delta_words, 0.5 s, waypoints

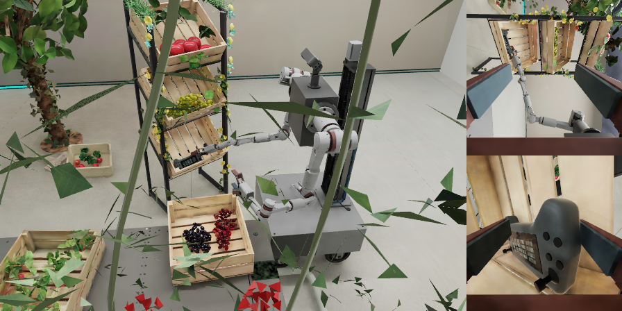R -282 1429 2098, -88 44 15, 42 60 68, 78. L -1 1106 1421, -42 0 91, 0 -100 0, 76. Camera 1419, 0 56 83, 100 0 0

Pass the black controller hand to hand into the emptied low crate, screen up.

R right 10 down 2 away 7 tipaway 0 open 1 L right 0 open 2
